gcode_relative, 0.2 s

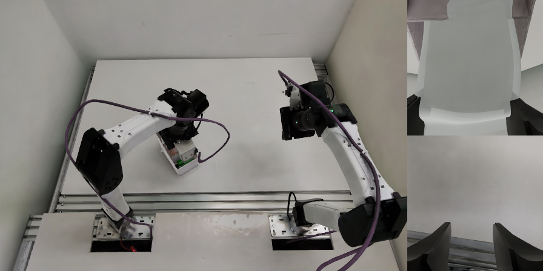R 253 -263 202, 48 9 -87, 17 -99 -1, 38. L 314 148 172, 28 24 -93, -55 83 5, 61. Camera -175 21 939, 50 0 -86, -1 -100 -1

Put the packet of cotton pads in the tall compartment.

T1 G91 G1 X0.0 Y0.0 Z0.0 A0.0 B0.0 C0.0 S38.0
T2 G91 G1 X-0.5 Y-0.5 Z-4.5 A0.0 B0.0 C0.0 S20.9
